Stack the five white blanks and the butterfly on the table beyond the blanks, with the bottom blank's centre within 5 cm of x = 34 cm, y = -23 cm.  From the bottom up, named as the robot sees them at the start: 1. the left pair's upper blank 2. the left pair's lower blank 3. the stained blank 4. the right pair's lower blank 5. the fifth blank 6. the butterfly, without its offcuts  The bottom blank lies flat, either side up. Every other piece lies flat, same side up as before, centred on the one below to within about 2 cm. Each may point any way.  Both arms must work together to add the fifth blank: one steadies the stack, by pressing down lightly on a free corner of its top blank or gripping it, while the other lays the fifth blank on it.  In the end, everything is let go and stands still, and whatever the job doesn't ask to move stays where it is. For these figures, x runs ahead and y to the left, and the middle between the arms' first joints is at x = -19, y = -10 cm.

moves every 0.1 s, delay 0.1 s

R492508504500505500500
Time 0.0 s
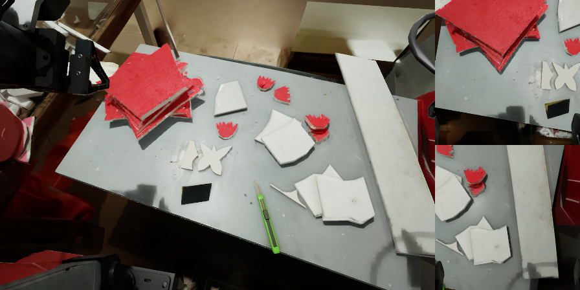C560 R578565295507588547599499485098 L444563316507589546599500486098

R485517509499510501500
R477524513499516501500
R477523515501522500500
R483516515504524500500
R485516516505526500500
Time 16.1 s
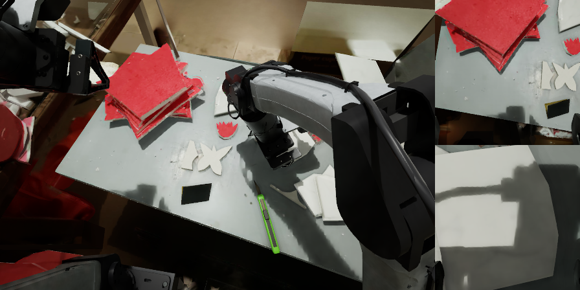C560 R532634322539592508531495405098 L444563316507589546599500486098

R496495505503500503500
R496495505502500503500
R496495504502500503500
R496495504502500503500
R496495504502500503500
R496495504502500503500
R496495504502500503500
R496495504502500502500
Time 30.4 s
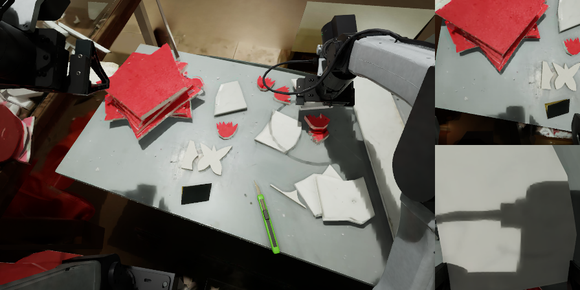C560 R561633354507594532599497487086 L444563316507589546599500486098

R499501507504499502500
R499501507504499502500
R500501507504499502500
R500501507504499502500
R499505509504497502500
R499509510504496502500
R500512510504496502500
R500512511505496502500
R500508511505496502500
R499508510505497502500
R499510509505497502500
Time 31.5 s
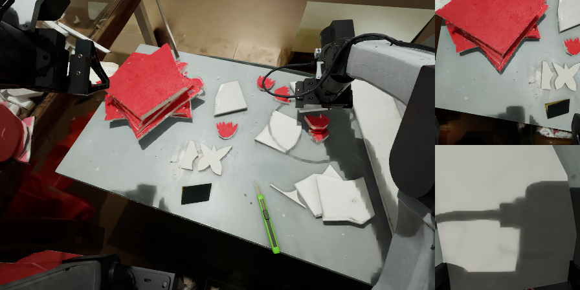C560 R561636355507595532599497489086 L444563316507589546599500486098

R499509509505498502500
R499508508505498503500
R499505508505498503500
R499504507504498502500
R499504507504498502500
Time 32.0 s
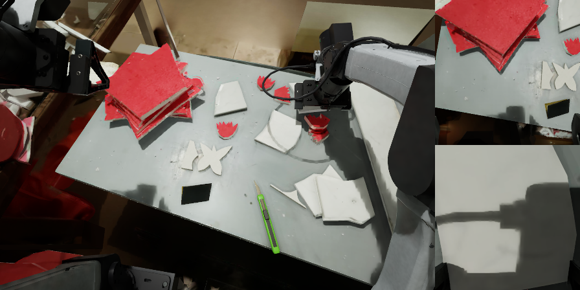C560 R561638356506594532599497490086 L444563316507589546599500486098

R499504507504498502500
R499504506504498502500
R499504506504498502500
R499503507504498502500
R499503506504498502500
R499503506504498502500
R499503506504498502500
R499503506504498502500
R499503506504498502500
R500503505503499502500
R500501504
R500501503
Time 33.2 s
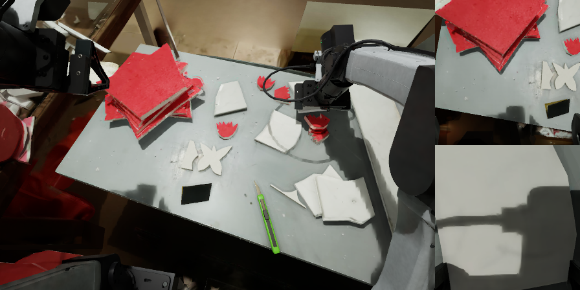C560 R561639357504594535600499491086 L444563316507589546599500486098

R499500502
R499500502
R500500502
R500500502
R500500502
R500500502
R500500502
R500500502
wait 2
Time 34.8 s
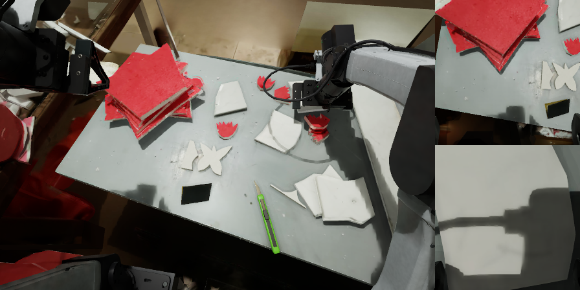C560 R561639357504593536600499491097 L444563316507589546599500486098

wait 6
R500483499
R500467500
R495449495500503500500
R490431492501506500500
R480439480501513500500
R472448470502519500500
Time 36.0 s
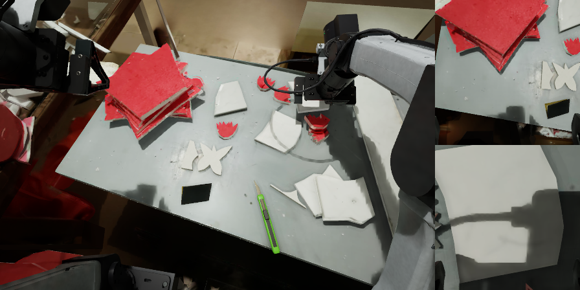C560 R560632356504594533599500488097 L444563316507589546599500486098

R471462471502519499500
R470477465501521498500
R475484464500525498500
R482484468501523497500
R479478470503525497500
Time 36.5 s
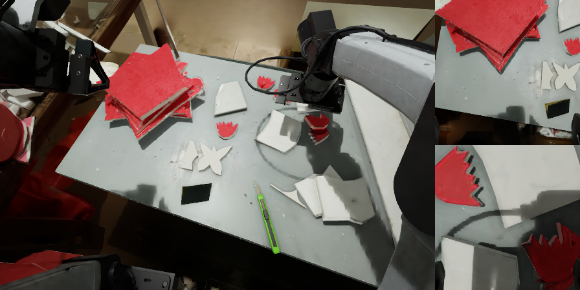C560 R548626346510595531595500470097 L444563316507589546599500486098

R478475468504526497500
R482476469503524497500
R481479467503524497500
R484481468503524497500
R486483468502523496500
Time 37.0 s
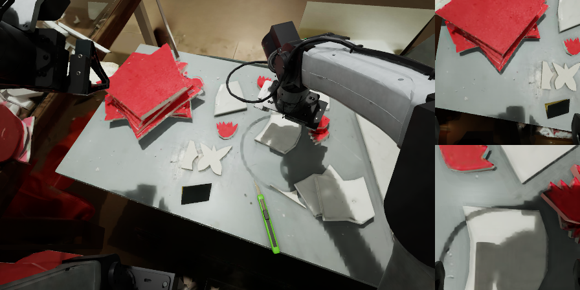C560 R538624339516594529587500451097 L444563316507589546599500486098

R492482474502518496500
R497487481502515496500
R500491486503513496500
R500494488502511496500
R498496489501509496500
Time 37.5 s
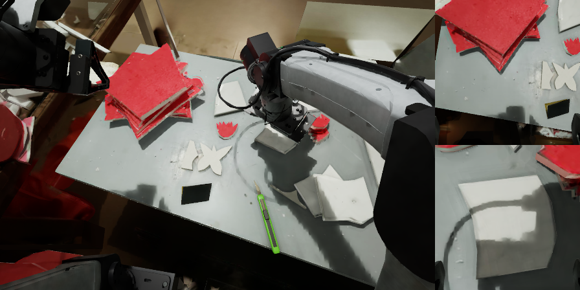C560 R532625333521594526577501436097 L444563316507589546599500486098

R498498490501507495500
R500499491500506495500
R501502492500505495500
R503504494499504494500
R503507495499503494500
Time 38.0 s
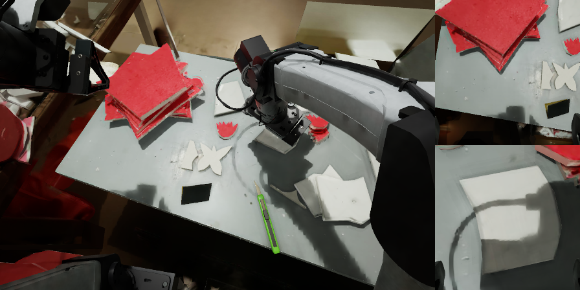C560 R530625332522594527573503431097 L444563316507589546599500486098

R503505495499502494500
R502501496500502495500
R502499495501502495500
R502499495501502495500
R502498495500502495500
R502498495500502495500
R502498496501501495500
R502498496501501495500
R502498496501501495500
R502498496501501495500
R502498496501501495500
R502498495500501495500
R502498496501501495500
R502504495501501495500
R502510494501502495500
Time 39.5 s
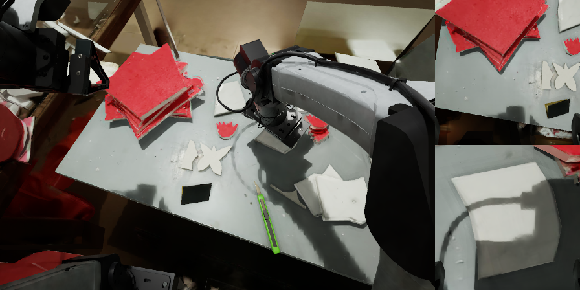C560 R530627332523594525572501430097 L444563316507589546599500486098

R502513494500502495500
R502511496501502495500
R501510497502501495500
R501508497502501495500
R501507497502501495500
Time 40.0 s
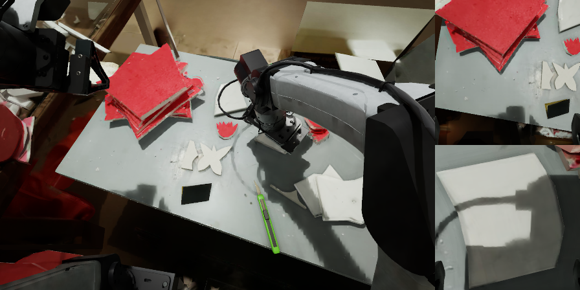C560 R530632331523594524572500430097 L444563316507589546599500486098

R501507498502501496500
R501507497501502496500
R501505497501502495500
R501503497501502495500
R501500497501501495500
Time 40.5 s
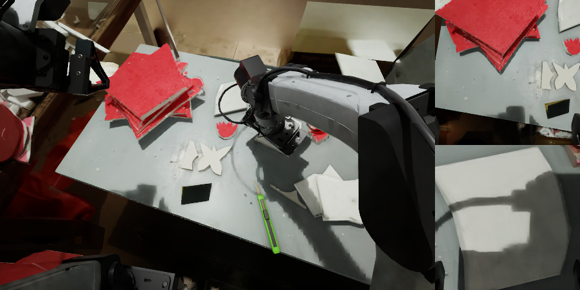C560 R530635331523594524572500430097 L444563316507589546599500486098

R502499497501501495500
R502499496501501495500
R502499496501501495500
R502499496501501495500
R502499496501501495500
R502499496500501495500
R502499496500502496500
R502499497500502497500
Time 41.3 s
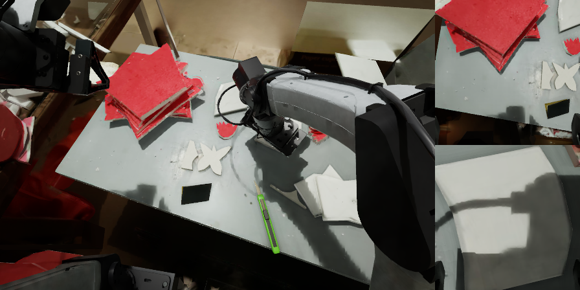C560 R530635331524594525572500430097 L444563316507589546599500486098

R502498497501502497500
R502499498500501497500
R502502497500501497500
R502505496500501497500
R502506496500501497500
R502504497500501497500
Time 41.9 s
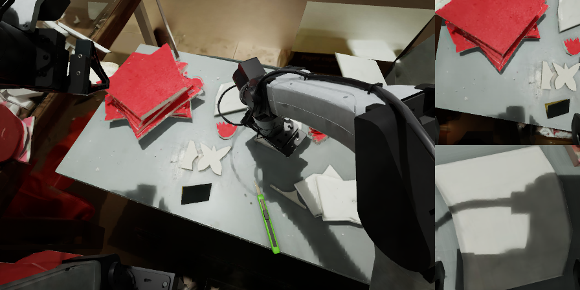C560 R530636331524594525572500430097 L444563316507589546599500486098

R502502498500501497500
R501500498501501497500
R501500498501501497500
R501500498500501497500
R502500498500501497500
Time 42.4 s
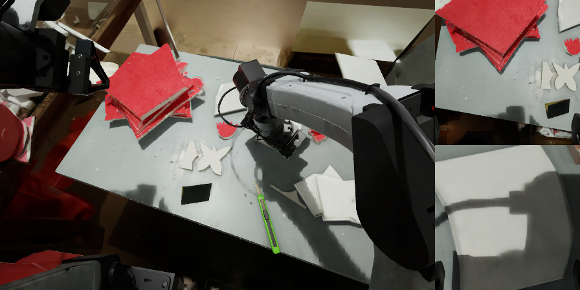C560 R530637331524594525572500430097 L444563316507589546599500486098

R502500498500501497500
R502499498500501497500
R501499498500501497500
R501499498500501497500
R502499498500501497500
R502499498501501497500
R501499498500501497500
R501499498500501497500
R501499498500501497500
R501499498500501497500
R502499498501501497500
R501498499501501497500
R501498499
R501499499
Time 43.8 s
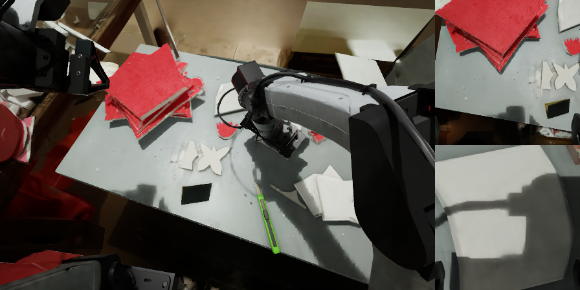C560 R530637331526593525571499430097 L444563316507589546599500486098

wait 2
R501502499
R501505498
R501508498
R501511497
R501508498
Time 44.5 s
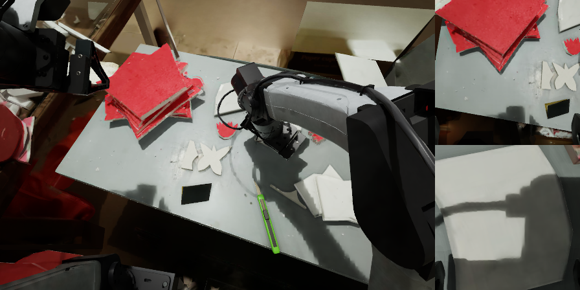C560 R531637330527593525571498430097 L444563316507589546599500486098

R500505499
hold
hold
hold
hold
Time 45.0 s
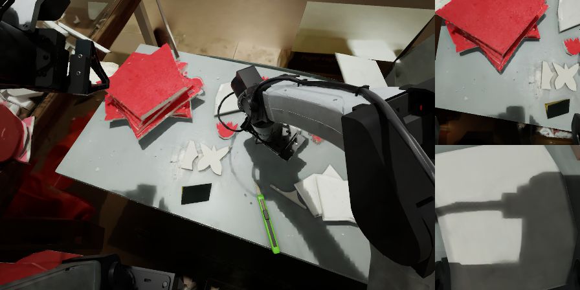C560 R531639330527593525571498430097 L444563316507589546599500486098

hold
hold
hold
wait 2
R500500500500500500495
R500500500500500500495
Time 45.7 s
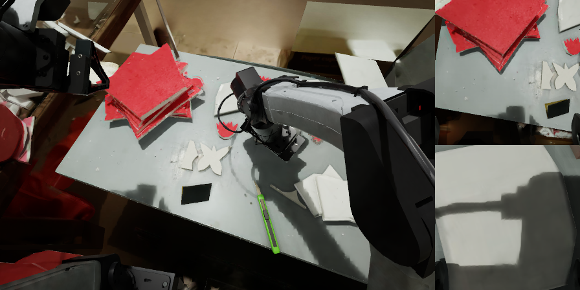C560 R531639330528593525571498429096 L444563316507589546599500486098

R500500500500500500492
R500500500500500500492
R500500500500500500492
R500500500500500500492
R500500500500500500495
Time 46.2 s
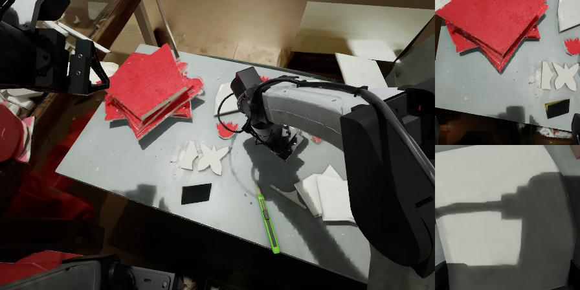C560 R531639330528593525571498429088 L444563316507589546599500486098

R500484500500500500495
R500468500500500500506
R505450507500496500500
R511433513501493501500
R522441521502486501500
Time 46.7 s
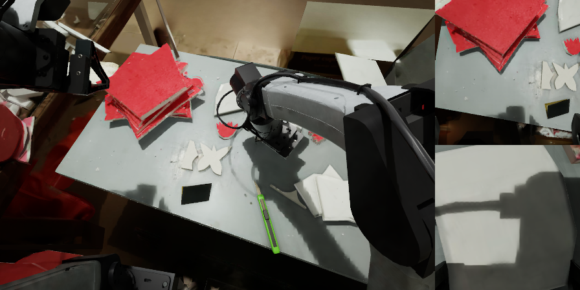C560 R531637330528593524571497430087 L444563316507589546599500486098

R533454524501481501500
R533469520499481501500
R529477524499478502500
R524477530501475503500
R518478531503476504500
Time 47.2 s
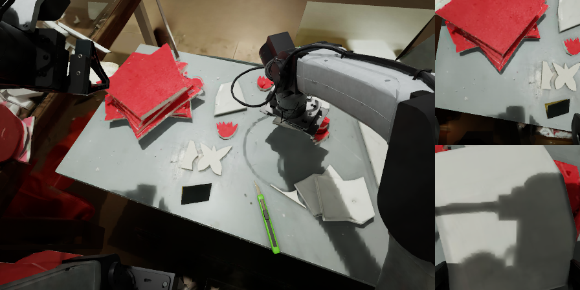C560 R543627338525593526582494443087 L444563316507589546599500486098

R522481535503475504500
R524485538503474504500
R519487536503476504500
R521492535503476504500
R518493533503476504500
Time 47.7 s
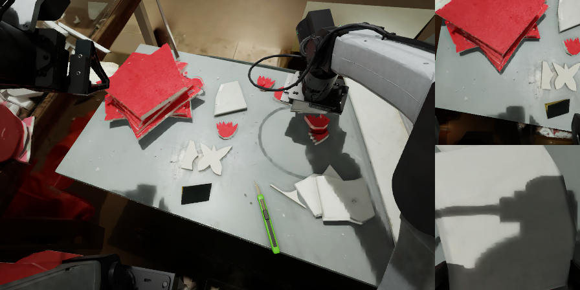C560 R554625347517594530593495463087 L444563316507589546599500486098

R518493533504477504500
R512491527504481504500
R506495521505485504500
R502498518505488504500
R501501517505490504500
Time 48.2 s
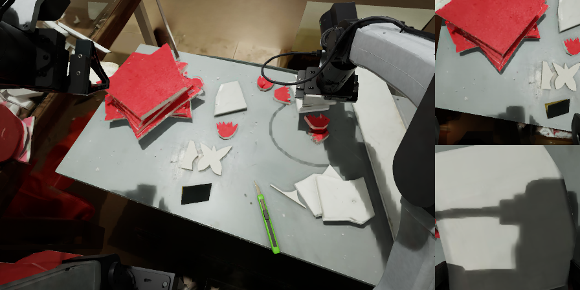C560 R560627354512594531598495479087 L444563316507589546599500486098

R503503517505492504500
R504502516505493504500
R504499515505494504500
R502499513505495504500
R501500512505496504500
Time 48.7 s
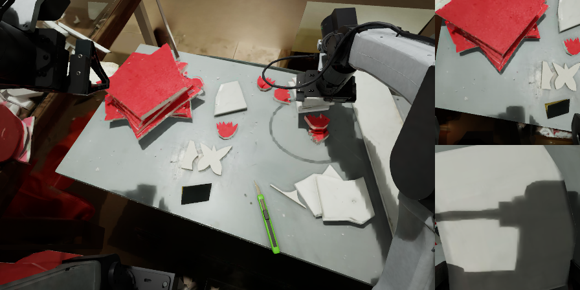C560 R561631356509594532599496486087 L444563316507589546599500486098

R501502511504496504500
R501502509504496503500
R501502507503496503500
R501499506503497504500
R501497507503497504500
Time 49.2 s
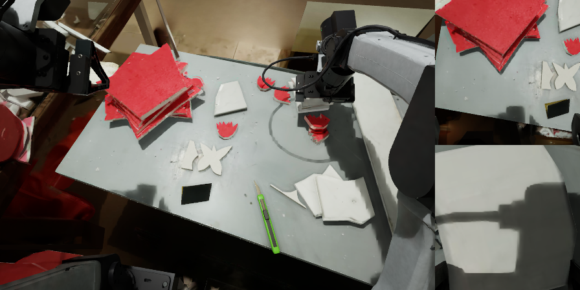C560 R561632357508594533599496487087 L444563316507589546599500486098

R501497507503497504500
R501497507503497504500
R501497507503497504500
R501497507503497504500
R501497507503497504500
R501497506503498503500
R500498504502498502500
R498498503
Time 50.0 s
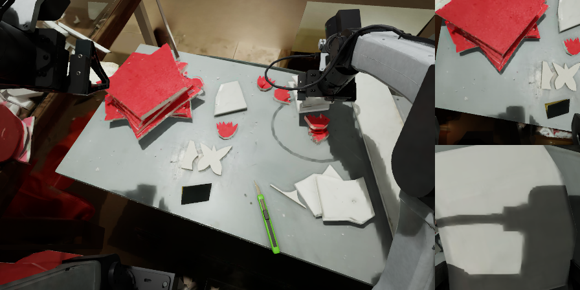C560 R562632358506594535599498488087 L444563316507589546599500486098

R498499502
R499499501
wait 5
R500503501
R500507501
R500510500
R500513499
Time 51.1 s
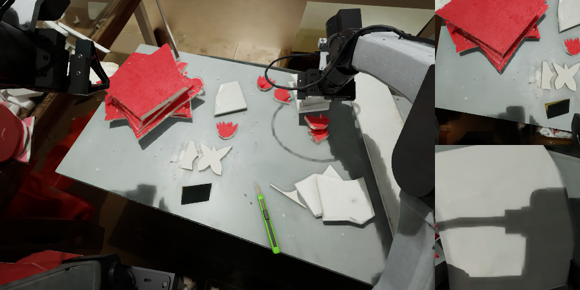C560 R561632359504593536599499490087 L444563316507589546599500486098

R500511499
R500510500
R500509500
R500508499
R500507498
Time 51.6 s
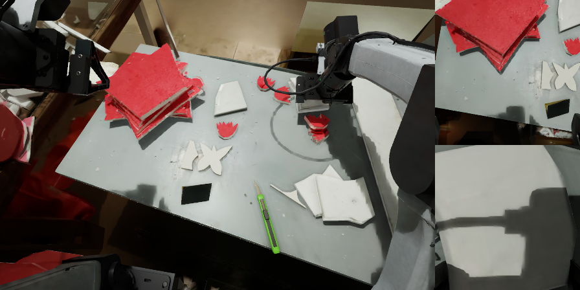C560 R561635359504593536599499490087 L444563316507589546599500486098

R500505499
R500503499
R500503499
R500502499
R500503498
R500502498
R500503498
R500503498
R500502498
R500503498
R500503498
R500503498
R500501499499500500514
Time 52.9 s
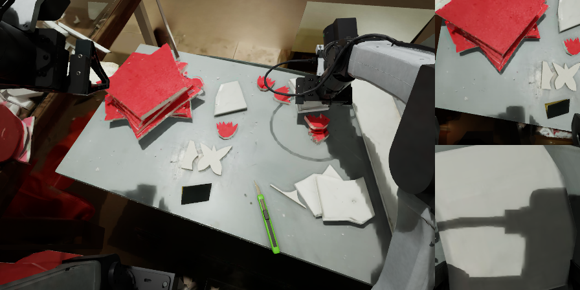C560 R561636359504593537599500490087 L444563316507589546599500486098

R500499500500500500511
R500498500500500500507
R500498501
hold
R500498501
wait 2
R500498501
R500498500
R500498501
R500498501
R500498500
R500498500
R500498501
R500482500
R500467501
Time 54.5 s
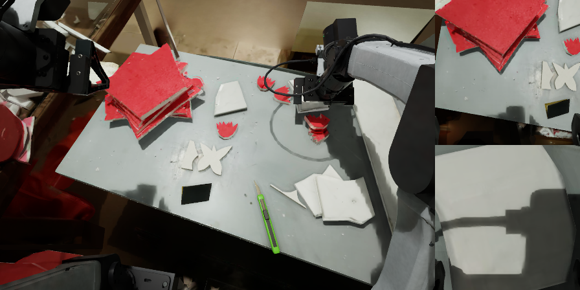C560 R561636359504593536599500490097 L444563316507589546599500486098

R500449494500503500500
R501437487501506500500
R503447468500513499500
R505452456502520498500
R505463460503519498500
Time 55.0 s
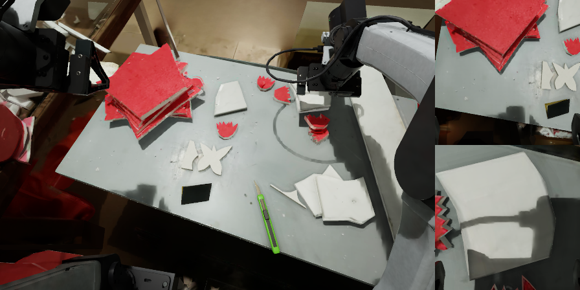C560 R561627358504593535599500487097 L444563316507589546599500486098

R508475458502522497500
R507482458503524497500
R505485464503521497500
R504478466506522496500
R505474467509524495500
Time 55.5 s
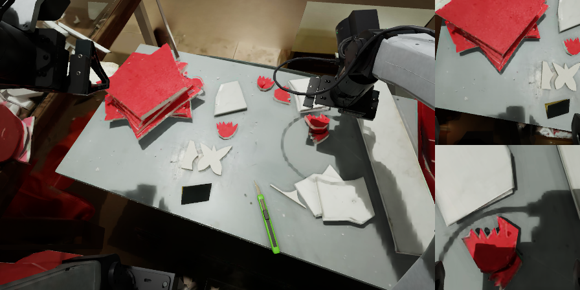C560 R564622340514594530593498463097 L444563316507589546599500486098

R505477469508520495500
R506478467508522495500
R508479465508524495500
R507482468507521495500
R507481465507522495500
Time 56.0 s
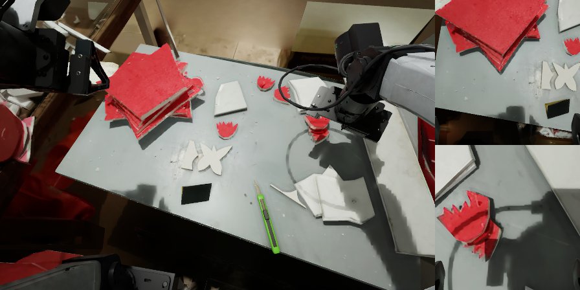C560 R566619328524593529582496443097 L444563316507589546599500486098

R508481460506524495500
R507484462504521495500
R508484458504523495500
R509486452503524494500
R509488455502521495500
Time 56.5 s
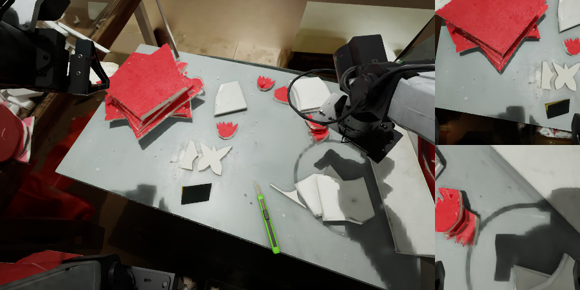C560 R567617317532591527567499425097 L444563316507589546599500486098

R510487452502522494500
R511487450502524494500
R510489454501521494500
R510489453501521494500
R511491455501521493500
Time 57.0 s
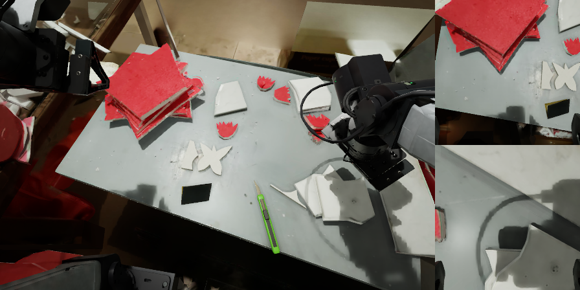C560 R569615304539590521547500412097 L444563316507589546599500486098

R510492454500520493500
R509492462500515493500
R510497469500513494500
R510502475500511494500
R510504478499509494500
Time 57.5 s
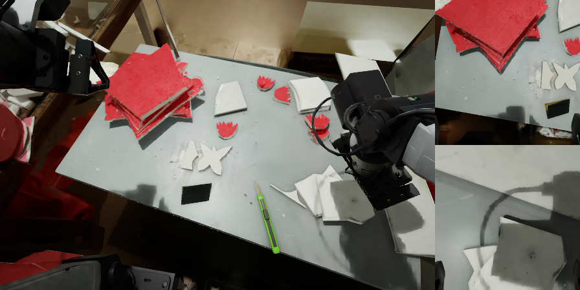C560 R570615295543589514531500405097 L444563316507589546599500486098

R510503481500508494500
R510502484501507494500
R509500487501506494500
R509499491502505494500
R508500495502504494500
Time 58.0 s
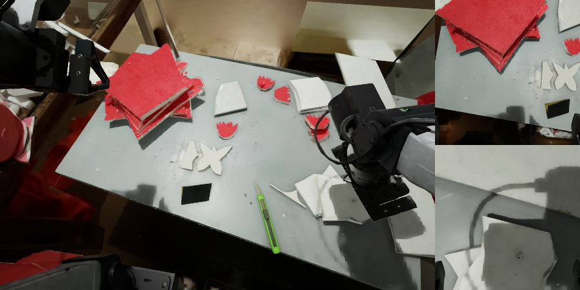C560 R571619292544589510525498403097 L444563316507589546599500486098

R508502495501503494500
R508501494501503494500
R508500493500502494500
R508499492500502494500
R508499492500502494500
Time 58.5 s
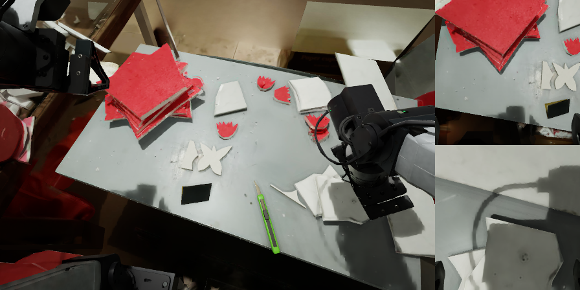C560 R571620293544589511524500403097 L444563316507589546599500486098

R508498491499502494500
R508498491499502494500
R508498492499502494500
R508498492499502494500
R508498491499502494500
R507497492499502494500
R508497492499502494500
R508497492499502494500
R508497492500502494500
R512507491500502494500
R515516491499502494500
R516517491499503494500
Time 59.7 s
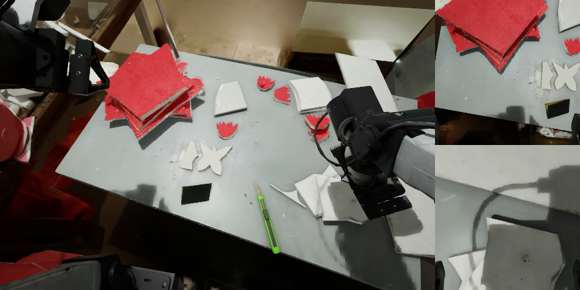C560 R571621292544589511524501403097 L444563316507589546599500486098

R515515494500502494500
R514512496501501494500
R514511495500500494500
R513509495499500494500
R512507495499500494500
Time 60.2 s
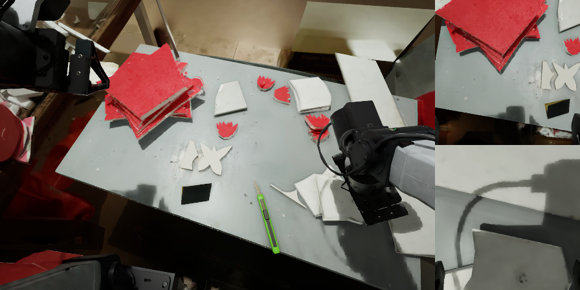C560 R574628292544589510521501402097 L444563316507589546599500486098

R511506494499500494500
R510506493499500494500
R509506493499500494500
R509506493499500494500
R509503492499501494500
